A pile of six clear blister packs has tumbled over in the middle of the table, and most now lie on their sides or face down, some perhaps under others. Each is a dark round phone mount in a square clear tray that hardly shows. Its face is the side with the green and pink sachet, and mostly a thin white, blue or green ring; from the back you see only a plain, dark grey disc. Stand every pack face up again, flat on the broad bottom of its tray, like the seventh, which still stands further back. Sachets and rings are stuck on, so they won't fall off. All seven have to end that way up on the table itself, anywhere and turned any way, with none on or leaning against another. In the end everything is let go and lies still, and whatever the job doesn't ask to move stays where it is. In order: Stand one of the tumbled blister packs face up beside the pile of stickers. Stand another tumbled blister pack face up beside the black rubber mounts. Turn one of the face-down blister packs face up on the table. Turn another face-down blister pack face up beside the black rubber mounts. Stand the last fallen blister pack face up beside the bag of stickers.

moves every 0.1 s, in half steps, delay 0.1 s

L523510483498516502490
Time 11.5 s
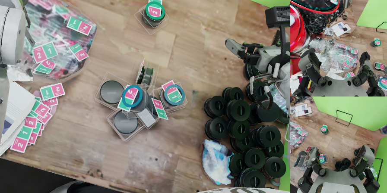C567 R607655340486558580598498519121e630649218 L479649356505557582600501493121e469641230

L548520467496530504490
L534518472496522504493
L538518470496524504500
L551522463496534504500
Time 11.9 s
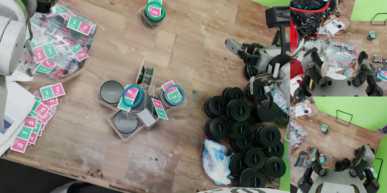C567 R607655340486558580598498519121e630649218 L487652351519559578597503475111e467641227

L557528456494538504500
L555528457494538506500
L555526457494538506500
L557528456494538506500
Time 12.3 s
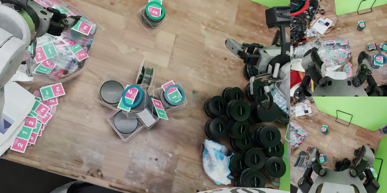C567 R607655340486558580598498519121e630649218 L499656342538563568586504449111e463640225

L555530456494538506500
L555530456494538506500
L555528457494538506500
L557526458494538504500
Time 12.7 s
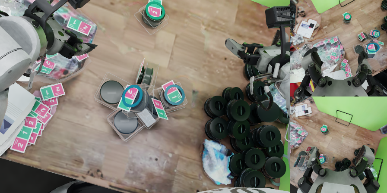C567 R607655340486558580598498519121e630649218 L511662333552567553568504427111e460638226

L555526459494538504500
L555528459494538506500
L555526459494538506500
L555526459494538506500e482480535
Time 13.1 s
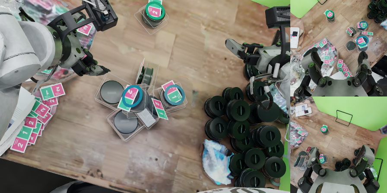C567 R607655340486558580598498519121e630649218 L522667324562571534546502411111e458636230

L551526463494536506500e477476539
L546524465496534506500
L542522469496530504500
L540520471496528504500e492480536
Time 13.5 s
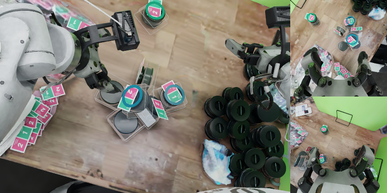C567 R607655340486558580598498519121e630649218 L531671318566573517526500403111e456633236

L536518474496524504500e485474539
L528516478498522504500
L530518476498524504500
L534518478496522502500e502482536
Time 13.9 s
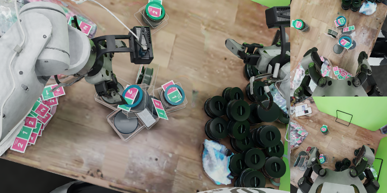C567 R607655340486558580598498519121e630649218 L538675312566575503507498400111e456630243

L529516482496518502500e495476540
L517514487498514504500
L513514489498512502500
L514512493498508502500e497482522
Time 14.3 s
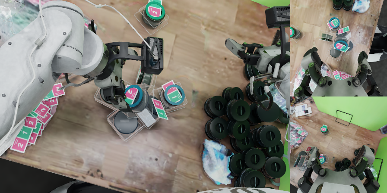C567 R607655340486558580598498519121e630649218 L543678309565576494496495400111e456627248

L510512495500506502500e490476523
L504512496502506502500
L504514496
L508514497e495484516
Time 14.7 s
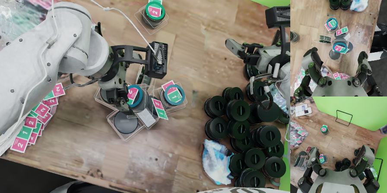C567 R607655340486558580598498519121e630649218 L545680308564576492493496400111e456624252

L508514497e491476521
L496510500
L496504500
hold
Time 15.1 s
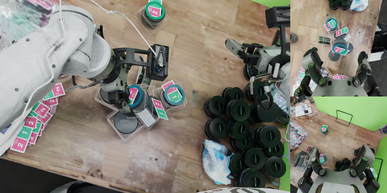C567 R607655340486558580598498519121e630649218 L546682308565576492493496400111e455622253

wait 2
L506516496
L510532495
L517542491e511498513
L519538491e509490519
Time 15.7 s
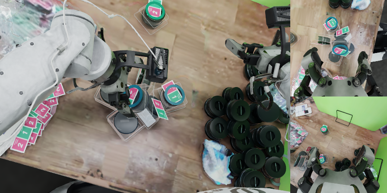C567 R607655340486558580598498519121e630649218 L548686307565575492493496400111e456623254

L512532495
L512526497498502502500
L512520497
L508516497e503486518
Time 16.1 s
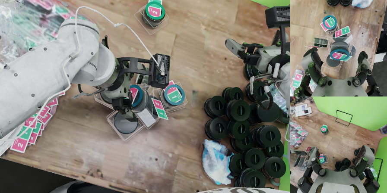C567 R607655340486558580598498519121e630649218 L550691307564576491492495400111e458622256

L508514497e499480520
L502516500
L504516498
L506514498
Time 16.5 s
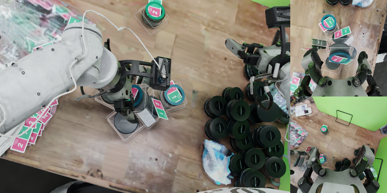C567 R607655340486558580598498519121e630649218 L551694307564576491492495400111e459620259

L504508498e501490510
L502504496e497490510
hold
hold
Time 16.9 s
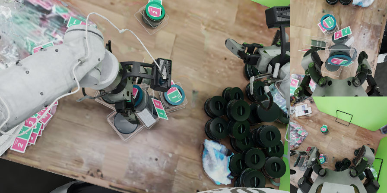C567 R607655340486558580598498519121e630649218 L552695306564576491492495400111e459620260

hold
hold
L500500500500500500460
L500500500500500500460
L500500500500500500460
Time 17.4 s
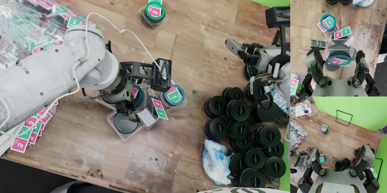C567 R607655340486558580598498519121e630649218 L552695306564576491492495400080e459620260

L500500500500500500460
L500500500500500500460
L500500500500500500460
L500500500500500500460
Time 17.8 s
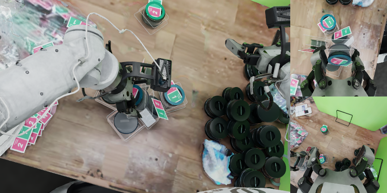C567 R607655340486558580598498519121e630649218 L552695306564576491492495400074e458619260

L500474500
L500448500500500502490
L477452488505502514490
L452470473508504529490
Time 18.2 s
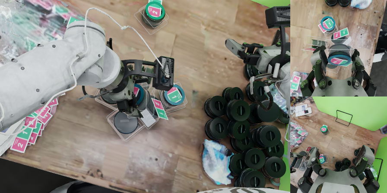C567 R607655340486558580598498519121e630649218 L550689305560579491493495400074e456617260

L462488473505504522490e472468504
L468502472503504520490e480474505
L450516467504504526490
L458516469505504522490
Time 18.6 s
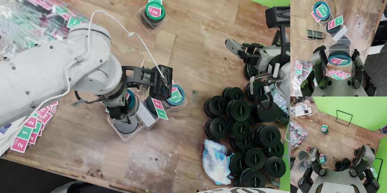C567 R607655340486558580598498519121e630649218 L542689300546588493492496400074e451612260

L460518469505504522490
L452522465504504528490
L466516474503502520490
L472516476503502516490
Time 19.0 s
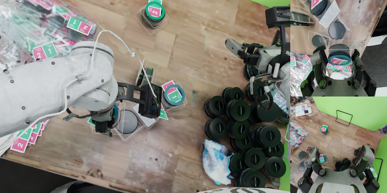C567 R607655340486558580598498519121e630649218 L532694293528596494490497401074e448611259

L460522473505504522490
L450530463504504528490
L450532461504504530490
L470522472501504518490
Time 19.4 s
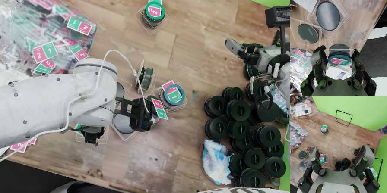C567 R607655340486558580598498519121e630649218 L521699288509600498489499401074e448611258

L477522476501504516490
L475526480503502518490
L476528474501502518490
L481522481501502514490
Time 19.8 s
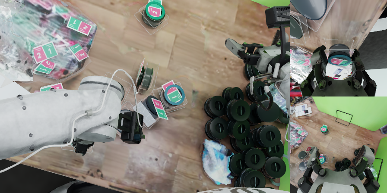C567 R607655340486558580598498519121e630649218 L516703284497600499487499401074e449612258

L491522489501502508490e511494515
L498522494e511492517
L498518502
L498516504500500502490
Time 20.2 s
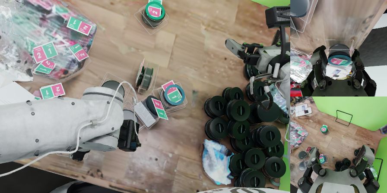C567 R607655340486558580598498519121e630649218 L515707282493600500487499401074e451612260

L500516500
L502518498500500502490
L500518496e511498513
L502512498e509492515
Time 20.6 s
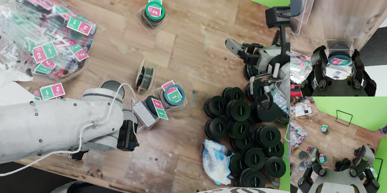C567 R607655340486558580598498519121e630649218 L515711282492600499487498401074e452613261

L498502502
L502500504
hold
hold
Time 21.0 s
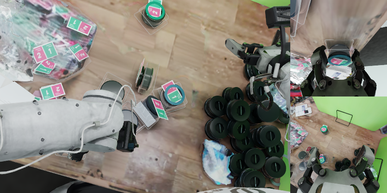C567 R607655340486558580598498519121e630649218 L514711282492600500487499401074e453612262

L502500500500500500532
L502500500500500502532
L500500500500500502528
L500500500500500500509
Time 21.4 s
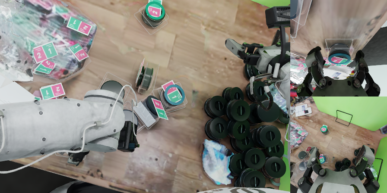C567 R607655340486558580598498519121e630649218 L515711282492600500487498401104e453612262

hold
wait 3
L502472500502498498500
L504446502502496498500
L527438514505484490500
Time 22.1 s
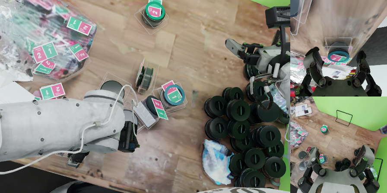C567 R607655340486558580598498519121e630649218 L515708281492600500488499401104e452611262

L547442521507472482500
L557452524507466478500
L561458524507466478500e503492508
L539476513505482486500e505488512
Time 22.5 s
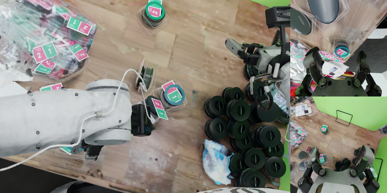C567 R607655340486558580598498519121e630649218 L525697286505600504512503401104e451609262

L541478517507484488500
L553476519507472484500
L545480513503482488500
L541482511503484488500
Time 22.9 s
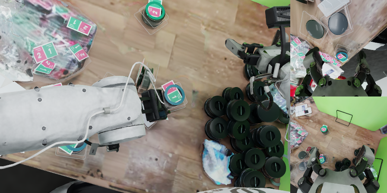C567 R607655340486558580598498519121e630649218 L533692289512599509525506403104e452609263

L549478519505474484500
L557476520505474482500
L555478516505476484500e519508509
L549482515505478486500e519506509
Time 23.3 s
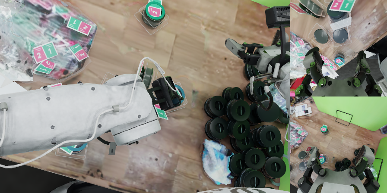C567 R607655340486558580598498519121e630649218 L543688293520597516543506410104e455612264

L543484515505482488500
L537486514503484488500
L535488512503484490500
L533492514503484490500
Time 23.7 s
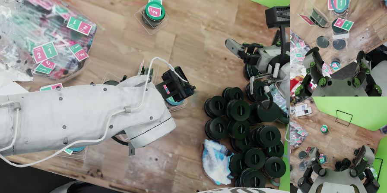C567 R607655340486558580598498519121e630649218 L550685296524595522555505416104e459614265

L535496512503486490500
L527498512503486492500
L523498510503488492500
L516498505502494496500
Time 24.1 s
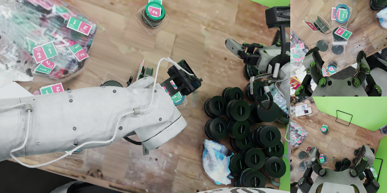C567 R607655340486558580598498519121e630649218 L555685298527593526562504422104e462616265

L510504503
L506510502500498498500
L504516504
L504518502
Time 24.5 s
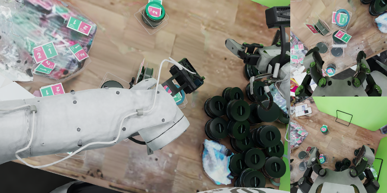C567 R607655340486558580598498519121e630649218 L557686299528592527564503423104e463617265

L504516502
L504510498
L502504498
hold
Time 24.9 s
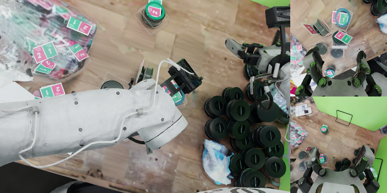C567 R607655340486558580598498519121e630649218 L557688300528592527564503423104e465618265

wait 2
L506514502491498509500
L510528505483496519500
L509534509478496525500
L503536508478498527500
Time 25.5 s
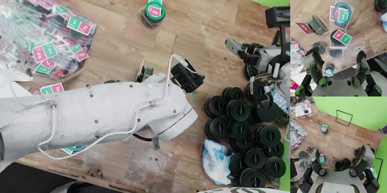C567 R607655340486558580598498519121e630649218 L558693299517597517565502424104e472618268

L499522508487498515500
L500520506496498506500
L498522504498500504500e513492509
L502524500e515490511
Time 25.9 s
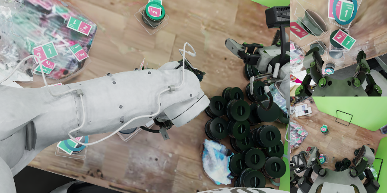C567 R607655340486558580598498519121e630649218 L559697300510599511565502424104e479618270

L500518506498500504500
L498516504
L500514502
L500516500
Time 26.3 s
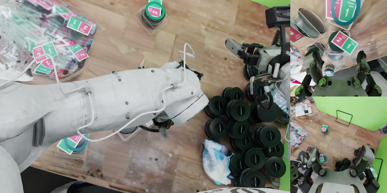C567 R607655340486558580598498519121e630649218 L559701301508599510565502424104e482617271

L500516498498500502500
L500510500e510494507
L500504500e506492506
L498500504
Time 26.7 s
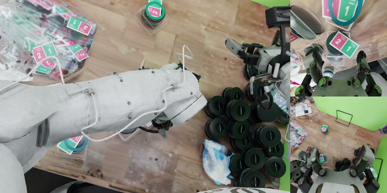C567 R607655340486558580598498519121e630649218 L559703300508599508565501424104e483617271

hold
hold
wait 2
L500500500500500500460
L500500500500500500460
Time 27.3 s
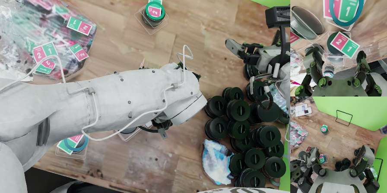C567 R607655340486558580598498519121e630649218 L559703301507599509565502424093e483617272

L500500500500500500460
L500500500500500500460
L500500500500500500460
L500500500500500500460
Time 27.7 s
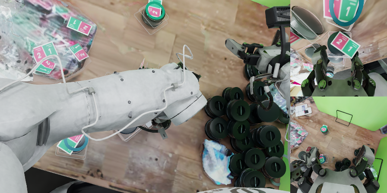C567 R607655340486558580598498519121e630649218 L559703301507599509565502424069e483617272

L500500500500500500460
R511520481498496500500 L500480500
R523540461498492500500 L500462502
R533554450496492500500 L504452504502500498490
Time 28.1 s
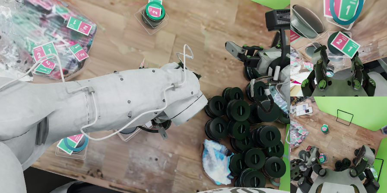C567 R609658337483558579598498522121e632648214 L558700300507599508565502424069e482616272

R522538465 L504468504
R518526477 L521468517507494490490
R511520481500496500500 L538460533511488485490
R514522477 L545452541513488483490e505486510
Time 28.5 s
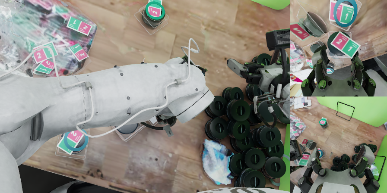C567 R612664331480559578597499525121e634646206 L562694304512598513569502427069e481614273

R515522479498496500500 L551466545513488483490e516492507
R513522481 L555480552513488483490
R513520483498498500500 L555492548511488485490
R511520481496498500500 L553502548511488485490
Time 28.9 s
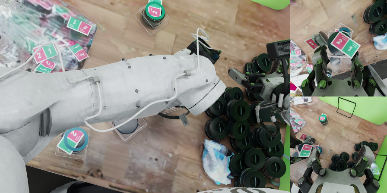C567 R614668327479560577596499527121e636644201 L572689314521595524575500433069e485614274

R513520483498496500500 L555508548513486483490
R509516487 L540508535509490489490
R511518485 L540516533507490488490
R511518483498498500500 L547522543511488485490
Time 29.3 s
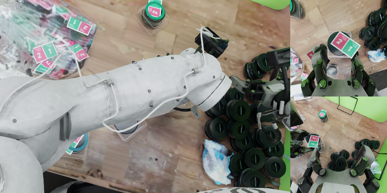C567 R616671324477560577596500529121e637642198 L581690322528590533579497439069e492617272

R513520483498496500500 L546528539511488485490
R513520483 L544534537509488485490
R511520481498498498500 L542538537509488485490
R509520483 L536538530509488487490
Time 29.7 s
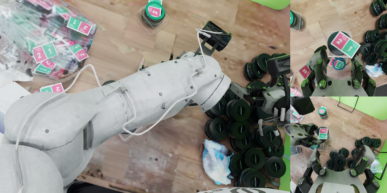C567 R618674321476561576595500531121e638641195 L589695330534584542583494445069e500621269

R509512491498498500500 L523526518505492492490
R507508492 L515524511502494494490
R506506494 L515524513505494492490
R504506494 L512524507502494494490
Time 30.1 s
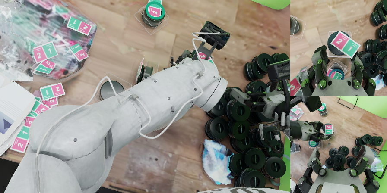C567 R619676319475561575595500532121e638640194 L594701335537579548585491449069e507623265

R502504496 L506522500
L504518500
L504518498
L502514498500500498490
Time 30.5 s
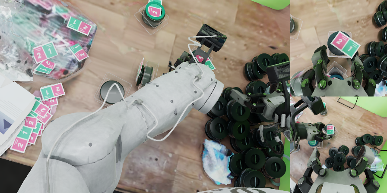C567 R619677319475562575595500532121e638639193 L595705336537578550586490450069e511623263

L502514498
L502514498
L502514498500498498490
L504510496
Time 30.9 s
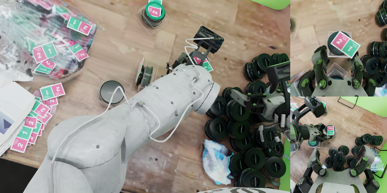C567 R619677319475562575595500532121e638639193 L595708336538578550586490450069e513624262

L502506496
L504500498
L504498498
L504500498
